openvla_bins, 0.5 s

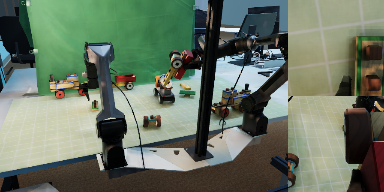R 185 -149 1044, -93 30 22, -3 -66 75, 52. L -254 6 1215, -3 83 56, 99 -8 15, 57. Camera 499, 0 -93 -36

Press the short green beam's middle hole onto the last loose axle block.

128 128 128 128 128 128 102 124 129 130 128 127 131 148
